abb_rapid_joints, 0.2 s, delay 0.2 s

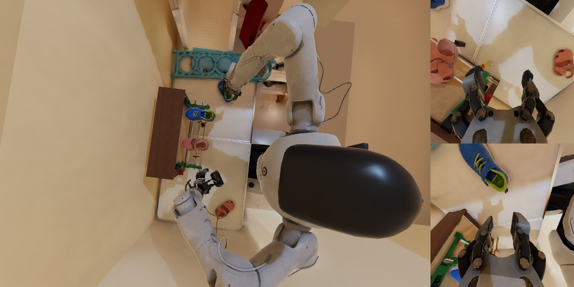R joints 63 -56 -112 -120 158 14 -4, 267 -398 183, 4 5 -100, -96 28 -3, 39. L joints -48 -78 69 -98 62 -25 42, 346 92 283, -27 -37 -89, -54 82 -18, 79. Camera 323 -55 1189, 1 -4 -100, -99 -12 0
T_ROB_R: MoveAbsJ [63.2,-55.7,-112.2,-120.4,157.7,13.7,-3.8], vmax, fine, tool0;
T_ROB_R: g_MoveTo 39.2;
T_ROB_L: MoveAbsJ [-47.9,-78.0,68.5,-97.8,62.1,-25.3,41.7], vmax, fine, tool0;
T_ROB_L: g_MoveTo 79.0;

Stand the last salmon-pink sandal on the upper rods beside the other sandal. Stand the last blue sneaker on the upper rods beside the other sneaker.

T_ROB_R: MoveAbsJ [56.2,-43.3,-114.3,-112.6,157.4,11.0,0.4], vmax, fine, tool0;
T_ROB_R: g_MoveTo 40.2;
T_ROB_L: MoveAbsJ [-45.2,-78.1,71.5,-96.3,75.4,-18.3,47.9], vmax, fine, tool0;
T_ROB_L: g_MoveTo 83.1;
